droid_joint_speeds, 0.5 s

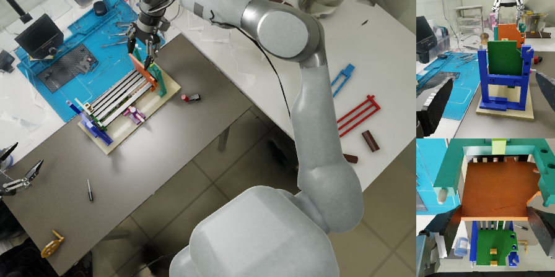R joints 54 73 -106 49 -108 2 78, 616 -54 190, -11 50 -86, -98 -21 0, 68. L joints 120 20 -56 -73 -104 -26 72, 525 329 213, 40 -90 -17, -91 -41 1, 83. Camera 98 34 1074, 22 -14 -96, -55 -84 0

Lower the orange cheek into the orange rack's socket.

[0.00, 0.00, -0.01, 0.01, 0.00, 0.00, -0.01, 0.17, 0.00, 0.00, 0.00, 0.00, 0.00, 0.00, 0.00, 0.16]
